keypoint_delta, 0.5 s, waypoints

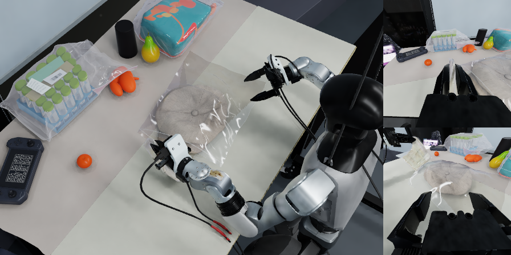R 185 1041 877, -91 36 -21, -20 6 98, 77. L -95 998 644, -71 17 68, 70 3 72, 9. Camera 1148, 0 82 57, 100 0 0

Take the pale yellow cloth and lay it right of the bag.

R506438483515480476491478460 L511465471604433550607427579
